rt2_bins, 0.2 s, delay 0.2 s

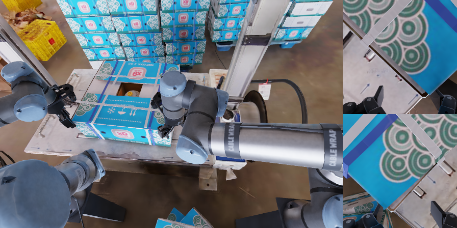R 280 41 145, 6 0 -100, 68 -73 4, 81. L 302 523 142, 5 0 -100, -73 -68 -4, 78. Camera -78 1 789, 57 8 -82, 9 -100 -3

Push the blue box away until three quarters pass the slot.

0 130 127 129 128 128 128 20 130 129 129 128 128 128 29
